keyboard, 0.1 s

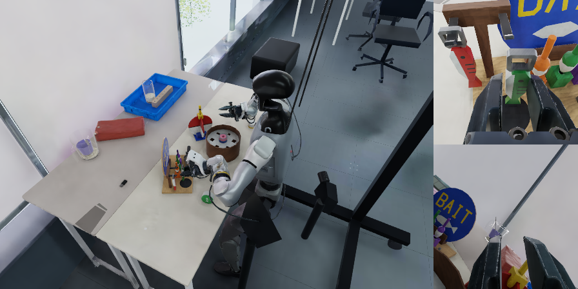R 26 782 1004, -86 -31 -40, -15 -59 79, 18. L -137 881 731, -89 45 12, 13 0 99, 18. Camera 966, 1 70 71, 100 -1 0

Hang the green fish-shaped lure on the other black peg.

R> x1 L> a2 r1 s1 x18
